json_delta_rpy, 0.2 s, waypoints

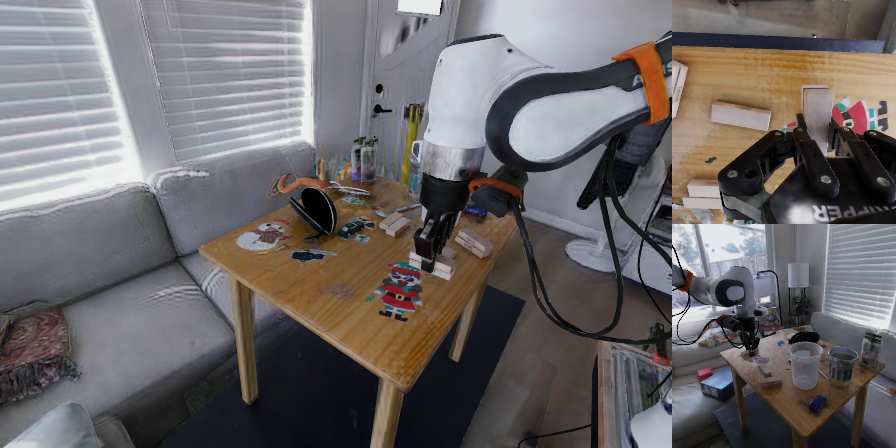R 459 97 56, -1 -1 -100, 4 100 -1, 25. Camera 336 588 404, 48 -72 -50, -82 -57 2

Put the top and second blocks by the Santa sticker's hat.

{"arm": {"position": {"x": 12.6, "y": 6.5, "z": -17.9}, "rotation": {"roll": 0.2, "pitch": -0.6, "yaw": 3.4}, "grip": 0.00}}
